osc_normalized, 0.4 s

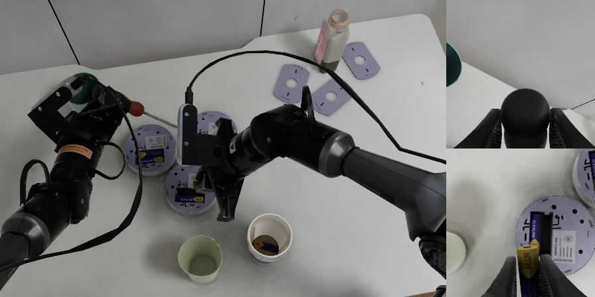R 282 -1 158, 7 47 -88, 99 -17 -2, 13. L 437 138 210, 88 -26 -39, 5 -77 63, 29. Camera 7 18 941, 39 -7 -92, -19 -98 0

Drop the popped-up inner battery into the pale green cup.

[-0.266, 0.062, 0.069, 0.015, -0.007, 0.022, 1.00, 0.000, 0.000, 0.000, 0.000, 0.000, 0.000, 0.81]
